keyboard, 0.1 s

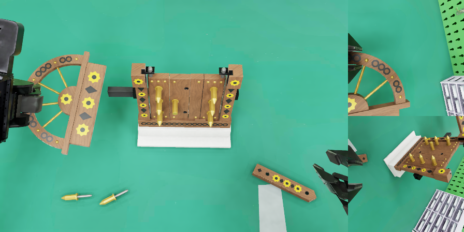R 262 647 281, -44 58 69, 73 -21 65, 27. L -265 622 418, -3 72 69, 98 16 -13, 20. Camera 832, 0 86 50, 100 0 0

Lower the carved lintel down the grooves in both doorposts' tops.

L> d2 r8 s3 i2 e3 j1 x20
